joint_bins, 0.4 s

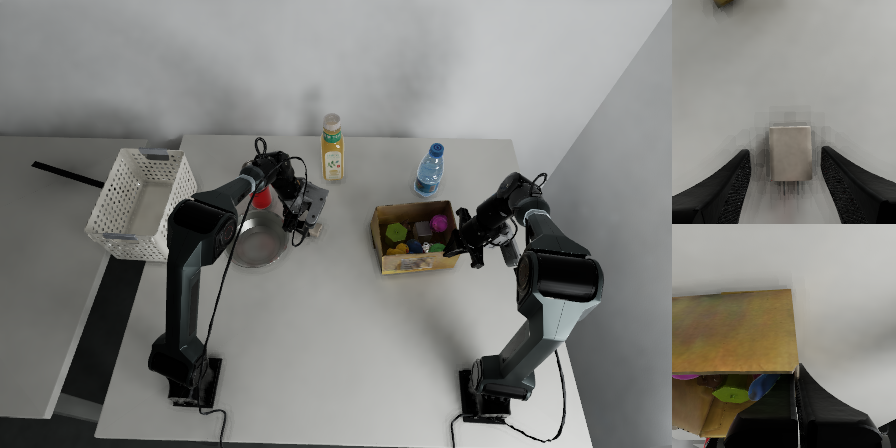R joints -8 101 -64 28 68 63, 286 -244 92, -8 43 -90, -99 -12 3, 3. L joints -19 126 -92 -24 62 100, 391 95 29, -8 -34 -94, -95 30 -2, 61. Camera -167 -8 939, 52 3 -85, 5 -100 -1

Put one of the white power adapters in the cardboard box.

128 128 128 128 128 128 0 127 132 127 128 127 129 157
